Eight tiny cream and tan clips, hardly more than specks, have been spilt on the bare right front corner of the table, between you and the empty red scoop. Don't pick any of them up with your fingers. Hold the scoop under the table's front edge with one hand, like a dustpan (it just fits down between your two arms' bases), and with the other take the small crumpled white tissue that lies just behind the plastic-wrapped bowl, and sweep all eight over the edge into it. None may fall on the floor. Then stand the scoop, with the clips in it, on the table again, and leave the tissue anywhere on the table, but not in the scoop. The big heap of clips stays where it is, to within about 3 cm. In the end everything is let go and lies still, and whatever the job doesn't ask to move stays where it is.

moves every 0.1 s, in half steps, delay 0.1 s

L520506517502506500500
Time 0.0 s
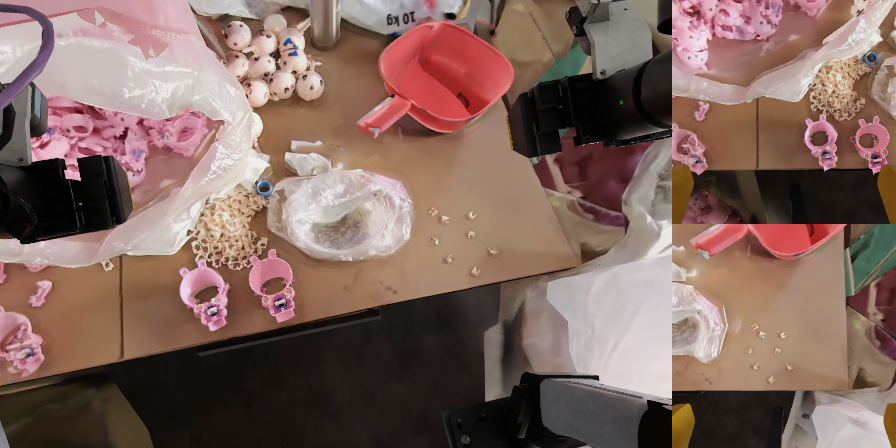C565 R561608329491588546598500519093 L434611305491589544598500520093

L540512532504514499500
L572524561508524497500
L593530584513530496500
L611534602517534496494
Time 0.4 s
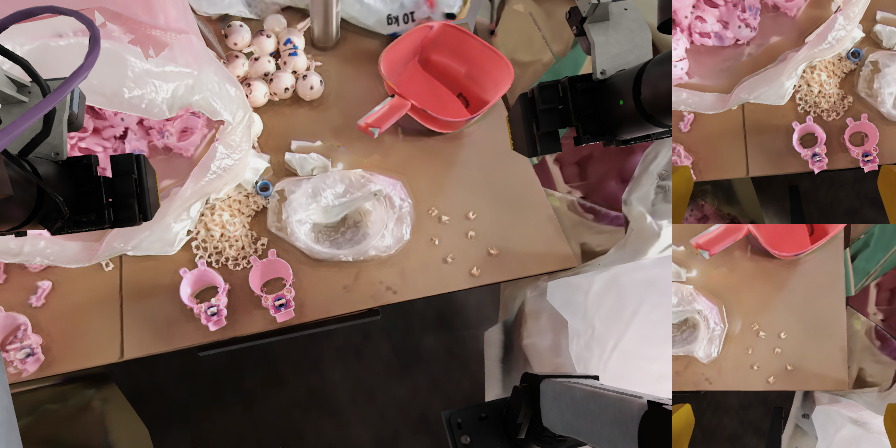C565 R561608329491588546598500519093 L442614309497589545600499509093

L615534615519536495494
L616534621521536495494
L618532624523536493500
L622530624523538491495
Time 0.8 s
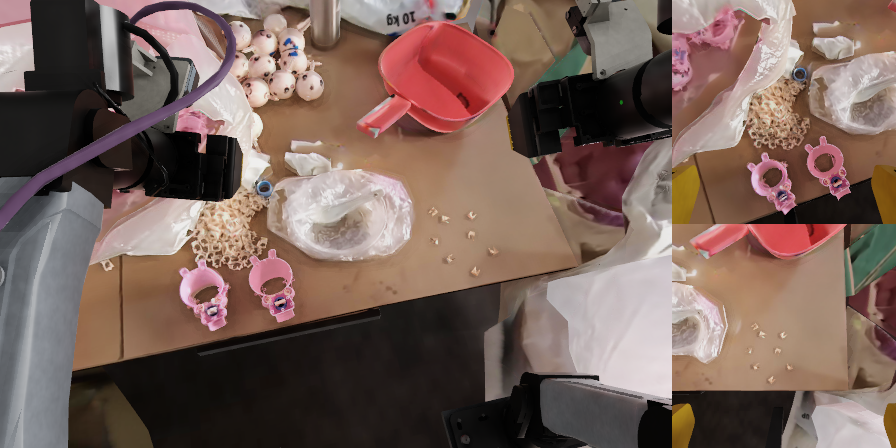C565 R561608329491588546598500519093 L462621324509587548599498486086

L628528623523540491500
L632528623524542489495
L636520624526546489500
L638508628530548488500
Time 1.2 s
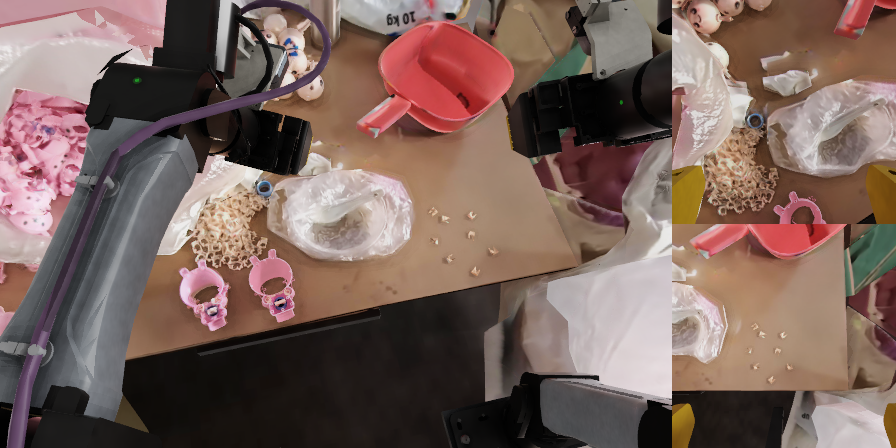C565 R561608329491588546598500519093 L481632341520585548594496467080

L638500628534548487500
L637508620532548488495
L634520614528546488495
L617542601524538489500
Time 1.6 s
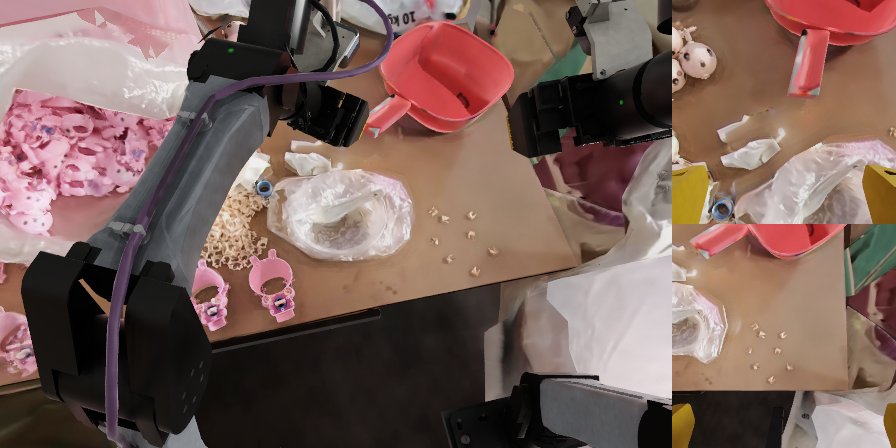C565 R561608329491588546598500519093 L501639358534580549585497447076

L603560589521532491500
L575566567517522492500
L561560557515514492500
L541522542515510492500
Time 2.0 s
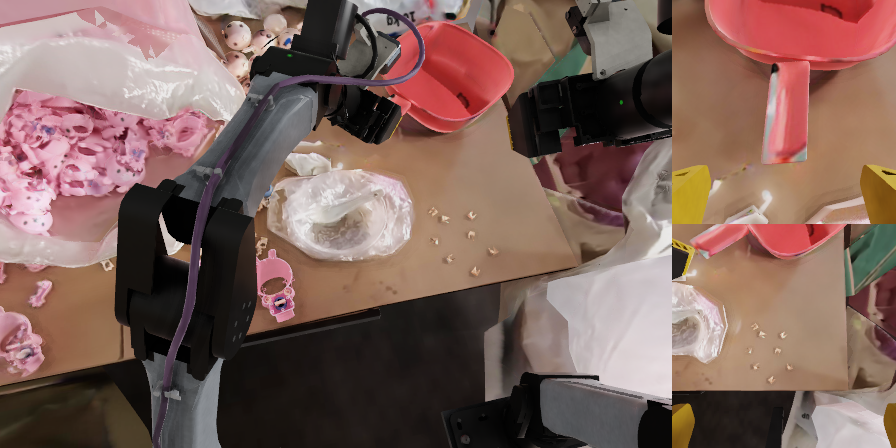C565 R561608329491588546598500519093 L513654369541578547578497437075

L530496530515508492500
L523482521513508492500
L522482517511508493500
L520486513509508493500
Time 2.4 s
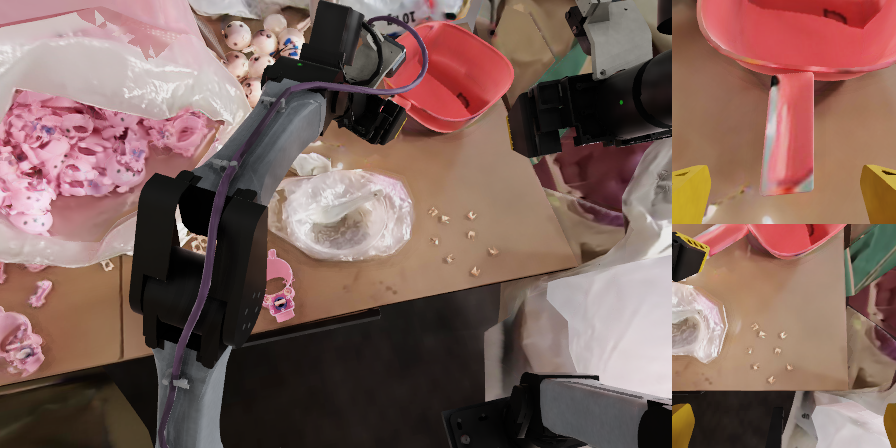C565 R561608329491588546598500519093 L515657372542576549577499436075

L519488511507508495500
L517490510507506495500
L513492508505504497500
L510496503
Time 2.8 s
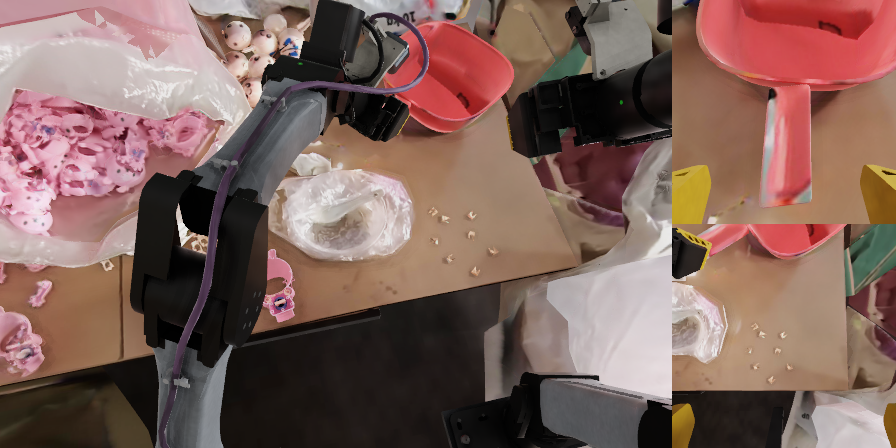C565 R561608329491588546598500519093 L517656374545574550575499434075

L504500503
hold
hold
hold
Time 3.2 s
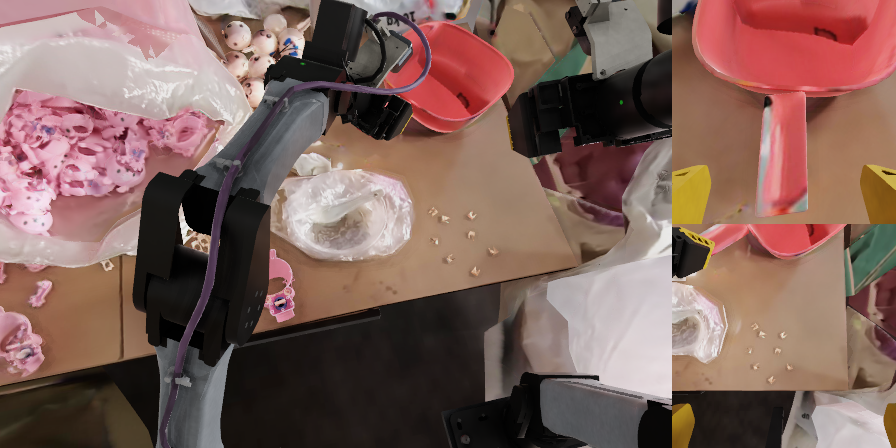C565 R561608329491588546598500519093 L518655374546573550575499434075

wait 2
L507518511
L515536520500502500500
L524558530
L530572532
L530566528498502500495
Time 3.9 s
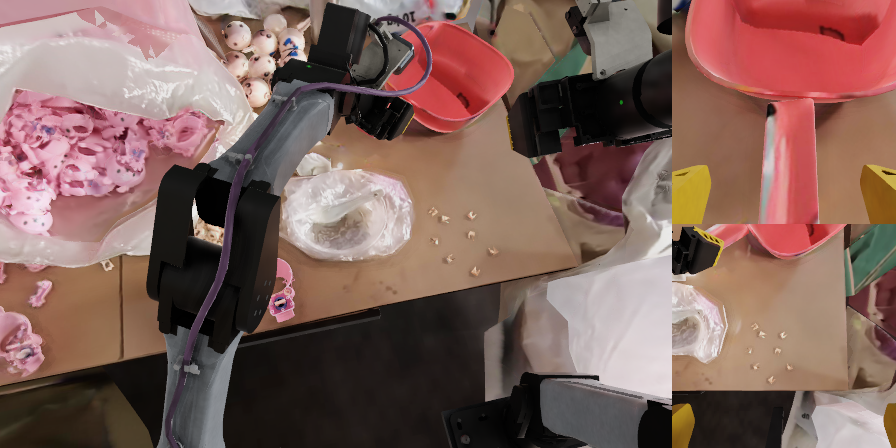C565 R561608329491588546598500519093 L520661378546573550574499433075

L529554526500502500495
L523538523502500500495
L521532523
L514520516
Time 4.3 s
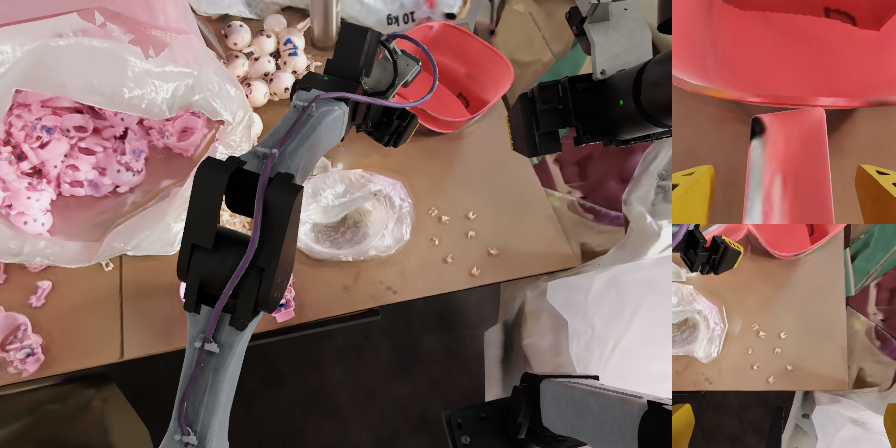C565 R561608329491588546598500519093 L524672381546574548573498432068

L507512509
L500504502500498500485
L497498504502498500485
L498500502502498500493
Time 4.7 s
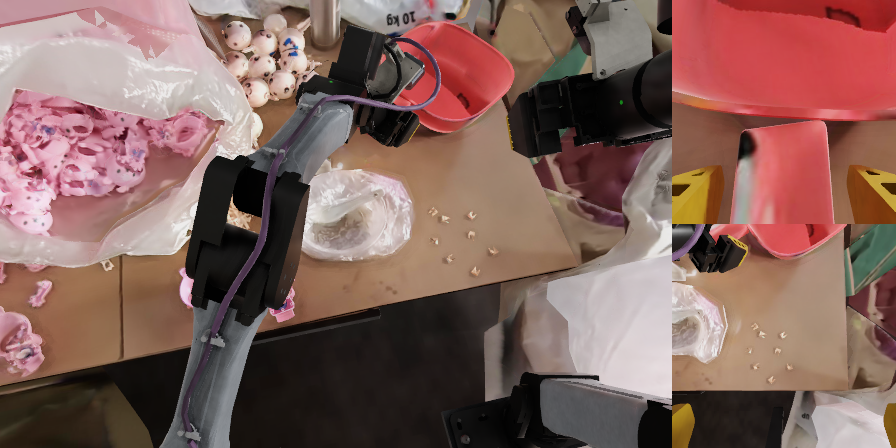C565 R561608329491588546598500519093 L526674383547574548573499431057

L498500502
hold
L498504498
L496504497498498502460
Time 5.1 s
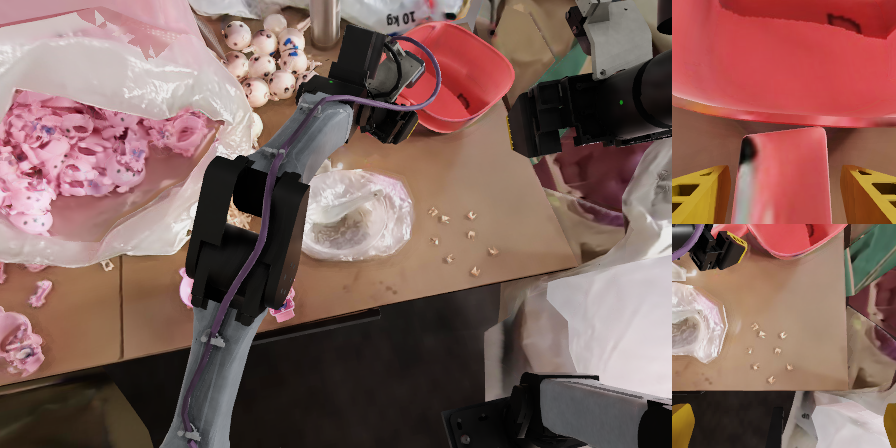C565 R561608329491588546598500519093 L526673383547573549573499431053

L496504497498498502460
L499504496498498500466
L499504494498500500465
L501504494496500499465
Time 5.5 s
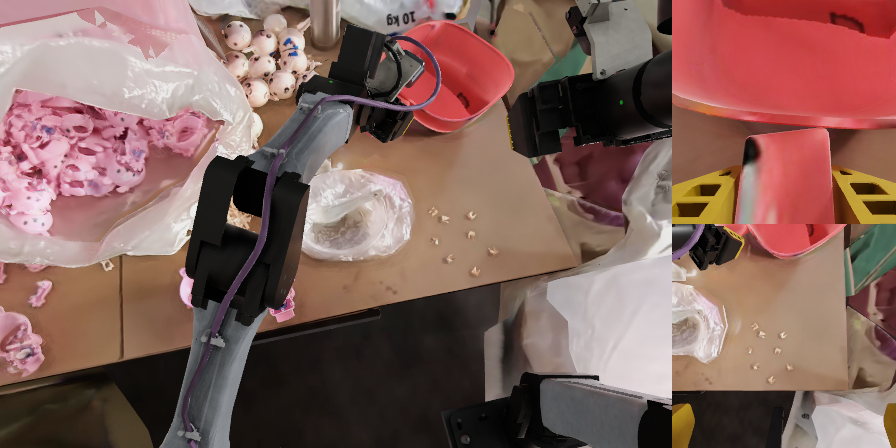C565 R561608329491588546598500519093 L526673384546573550573500432037

L498482486
L495462479
L492438469
L488416458
L487402452
L490388456
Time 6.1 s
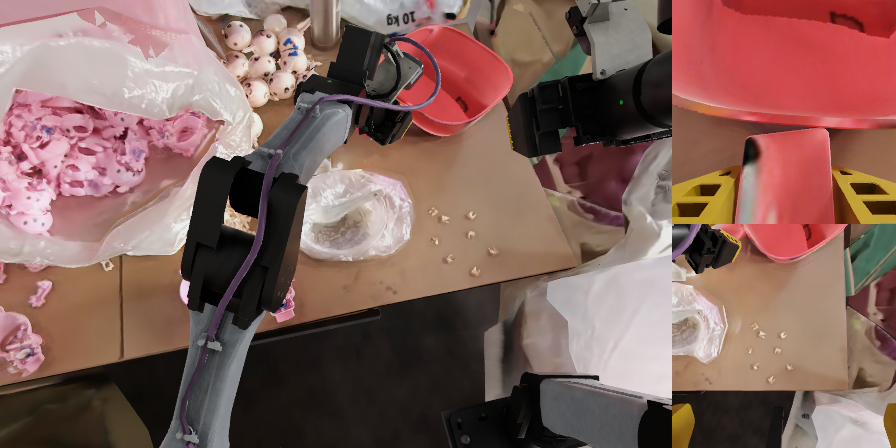C565 R561608329491588546598500519093 L524672380546575548573498432037

L496396473506500497490
L500410486509500495490
L499428492509500495490
L499440494508500497490
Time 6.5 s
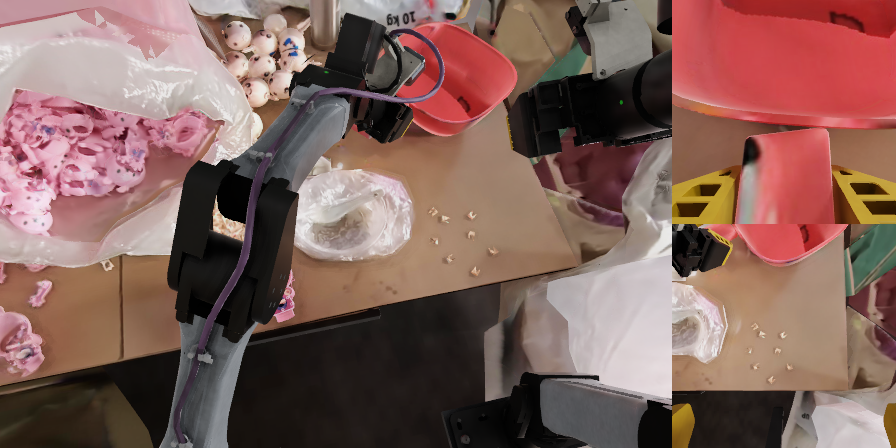C565 R561608329491588546598500519093 L524666377545576546573498432037

L499440494508500497490
L499436496509500495490
L500436498511500495490
L502446500509500495490
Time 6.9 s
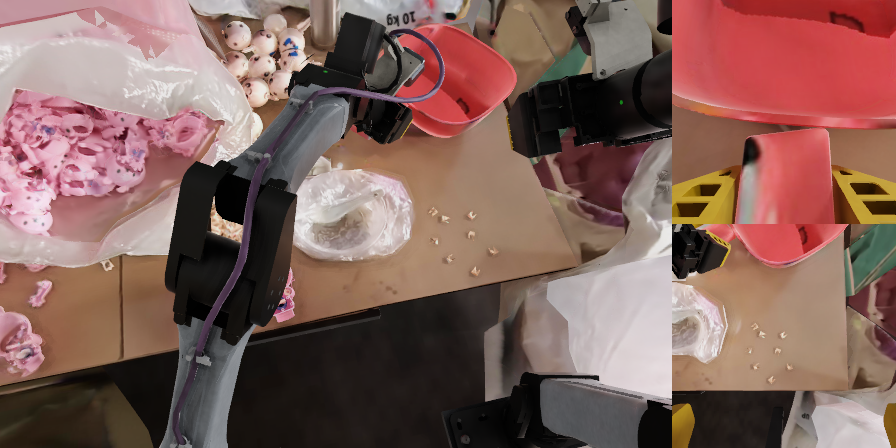C565 R561608329491588546598500519093 L523664376545576546573498432037

L502468502506500497490
L502496502
L502512502
L502514502
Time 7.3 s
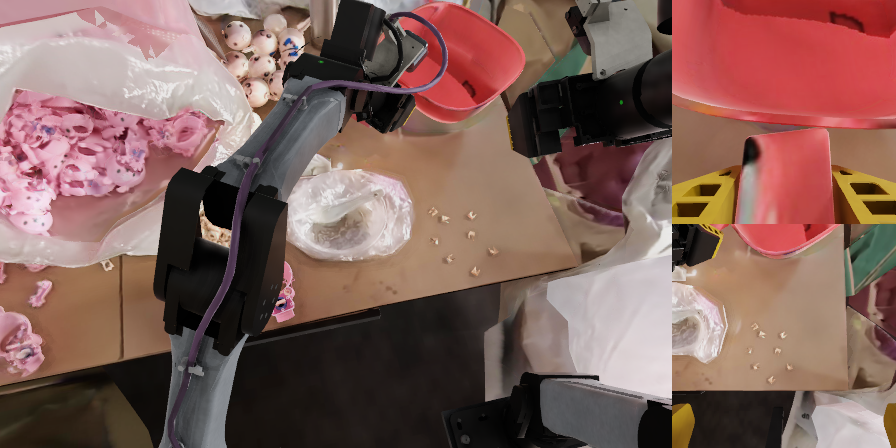C565 R561608329491588546598500519093 L523657376546573550573500432037

L502514502
L502514502
L502514502
L502512502
L502512502
L502512502
L502512502
L495504477498502502490
L488494454495504505490
L476476412495508509490
L470428385500510512490
L464384370508514513490
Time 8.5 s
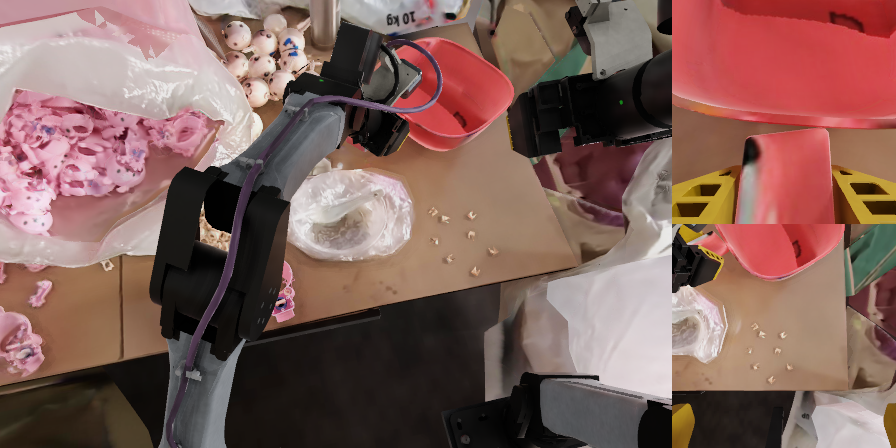C565 R561608329491588546598500519093 L521666367544580542573496432037

L462368367512516514490
L456388365510516518490
L450422356501514522490
L445448347494514527490
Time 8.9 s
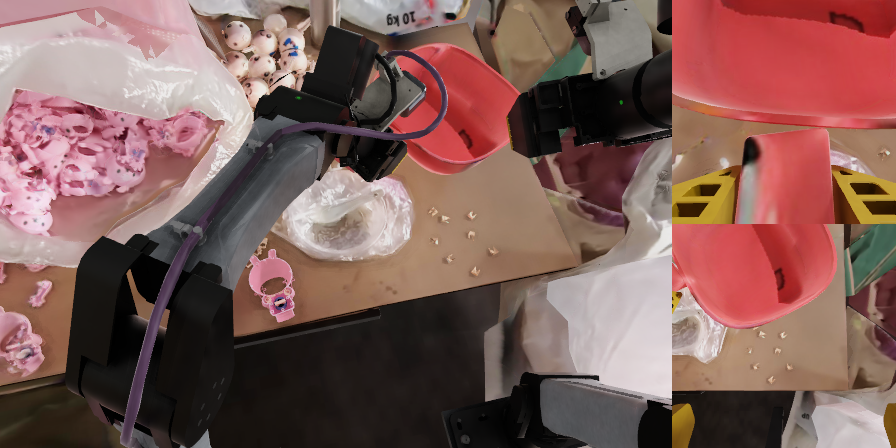C565 R561608329491588546598500519093 L517647347543579543568502427037

L441458342492514531490
L437456342491516533490
L433454341493516535490
L427462340493518537490
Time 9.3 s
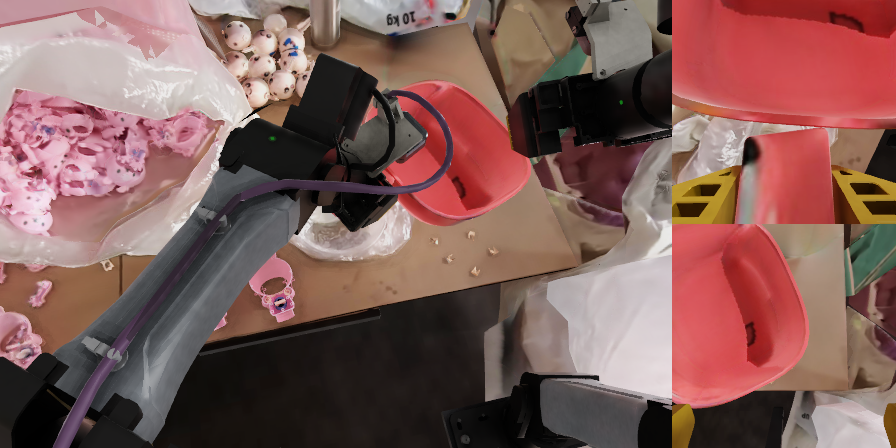C565 R561608329491588546598500519093 L511639325537584538562508422037

L422474336490520541490
L414490335488522545490
L408502334485524548490
L402518335481524550490
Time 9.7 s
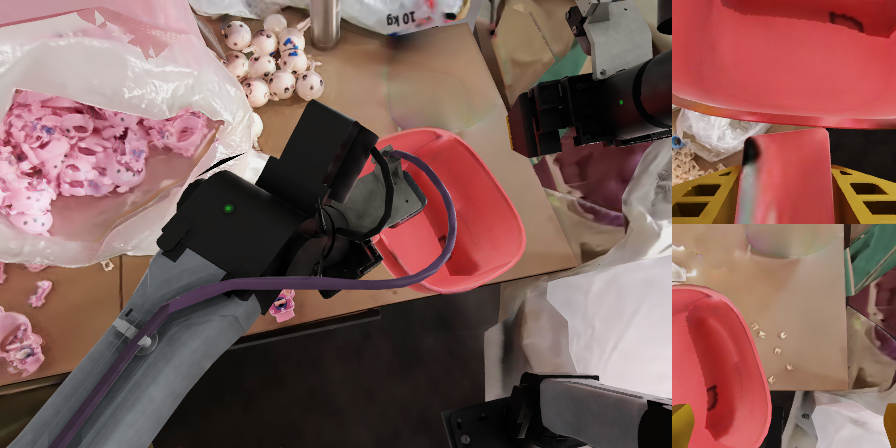C565 R561608329491588546598500519093 L505632303530589535552516416037

L397530338481524552490
L399542355479522550490
L403550369479522548490
L414554393479518546490
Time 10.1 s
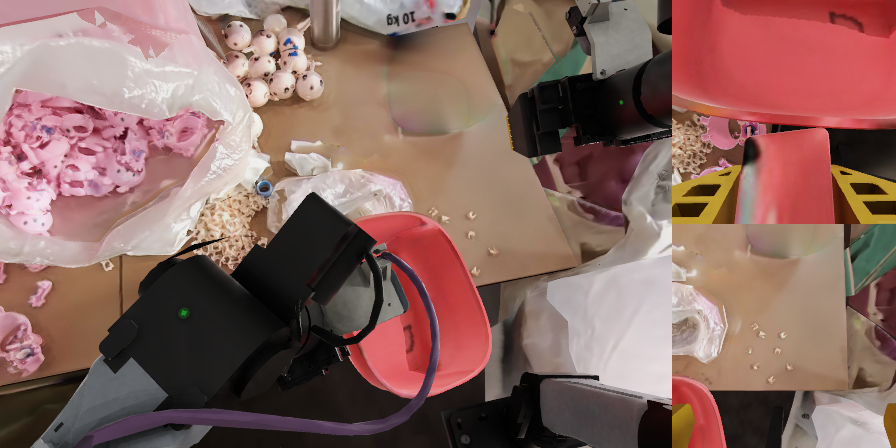C565 R561608329491588546598500519093 L495634280518595526537518409037

L422558404482514542490
L433564418480508540490
L438568427481502536490
L452572441479494531490
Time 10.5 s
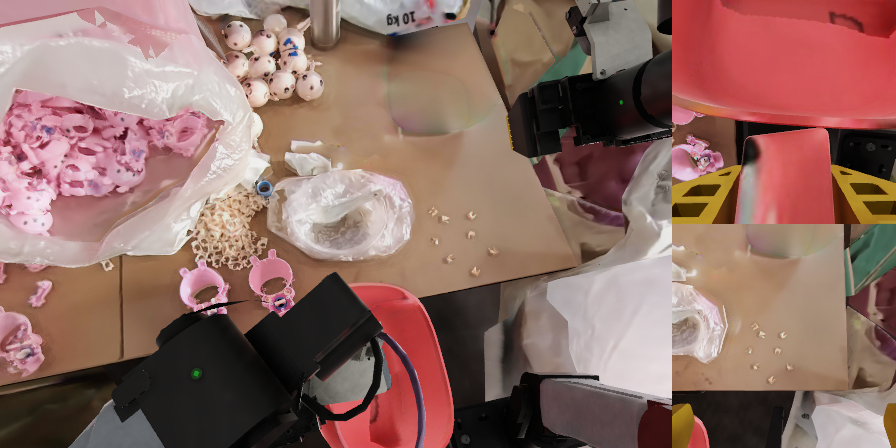C565 R561608329491588546598500519093 L490643267506598516524514404037

L465576449480488527490
L483576461483482520490
L498578469484478514490
L513580480487474506490
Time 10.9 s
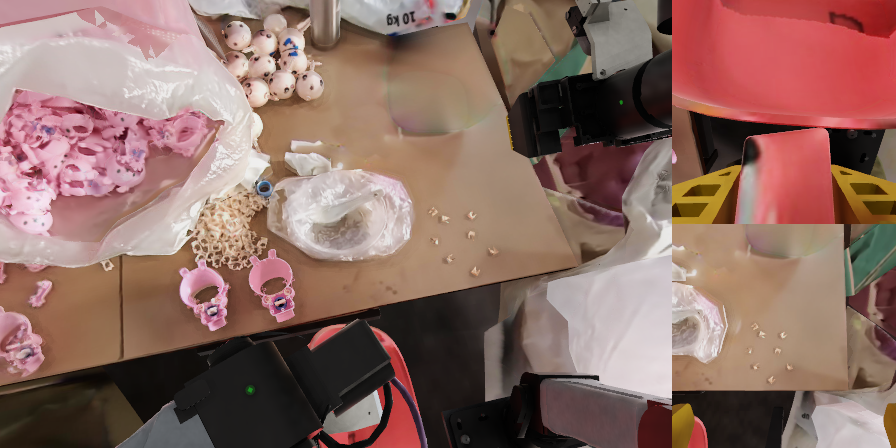C565 R561608329491588546598500519093 L487655260495600507526508404037

L519580482486472500490
R481512509498502500500 L522580485489470494490
R463526519498504500500 L522582487489468492490
R430548537496510499500 L523582491489466490490
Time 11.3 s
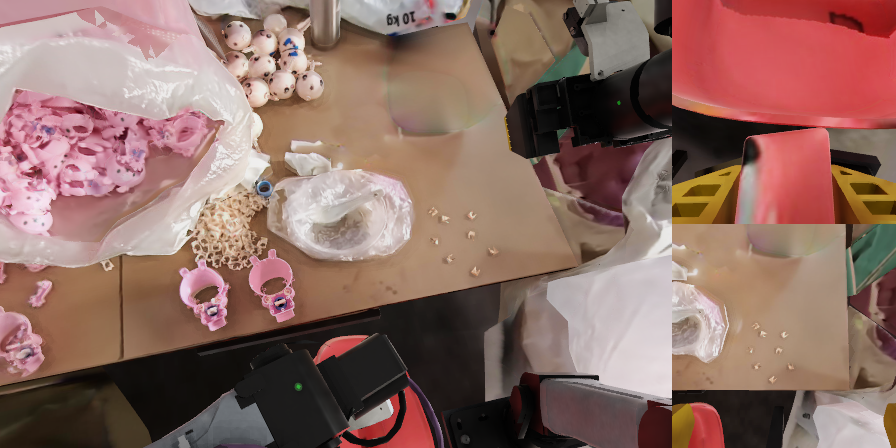C565 R559609329490589545598500520093 L492669258496600501538502408037

R414562553496518499500 L525582495491464489490
R400568567498524500500 L526580504496464483490
R397570574500530500500 L527580512499464482490
R396570578502534500500 L529578522505464478490
